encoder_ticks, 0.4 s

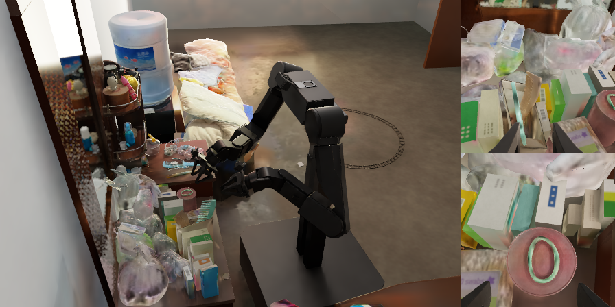R joints -22 12 51 -104 -8 -47 68, 558 -53 83, 72 9 -69, 10 -99 -2, 59. L joints 1 -30 -40 129 13 41 -38, 481 148 158, 93 -17 -31, -16 -98 6, 23. Torso joints 80. Base. Camera 793 1466 1254, -21 -80 -56, -97 25 0
1799,2190,2629,866,1958,1511,2826,59,2054,1708,1589,3513,2193,2516,1611,23,80,0,0,2048

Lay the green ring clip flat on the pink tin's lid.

1798,2197,2631,863,1959,1510,2826,60,2054,1708,1589,3513,2193,2516,1611,23,80,0,0,2048
